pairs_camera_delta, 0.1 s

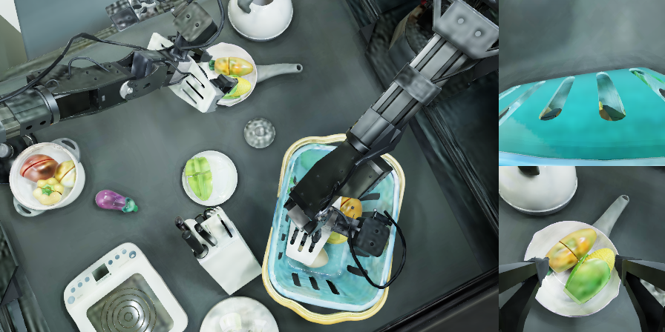R -52 -169 716, 59 -27 76, 66 70 -26, 61. L 115 100 720, 19 29 94, 39 -90 20, 40. Camera 753, 1 -17 -99

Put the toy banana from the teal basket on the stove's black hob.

R: rotation rx=+0.0 ry=+0.1 rz=+0.0 | L: position x=+5 y=+0 z=+4 rotation rx=+0.8 ry=+0.8 rz=-0.1 grip=-7
